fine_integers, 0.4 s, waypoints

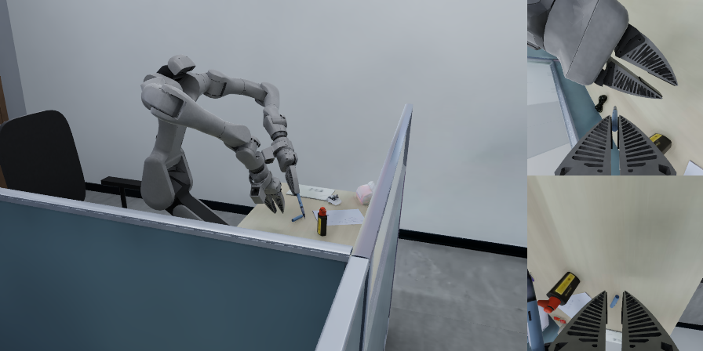R 448 -68 112, 19 48 -86, -98 7 -18, 26. L 515 -58 195, 48 -62 -63, -38 50 -78, 10. Camera 972 -1663 869, -32 88 -34, 94 35 0
44767,-6758,11193,-18406,18791,3046,2555,51489,-5834,19536,-8361,24675,-11826,997

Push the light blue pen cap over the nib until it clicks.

44901,-1812,7387,-17021,20453,3047,2702,54624,-6705,20572,-15308,25923,-11383,0
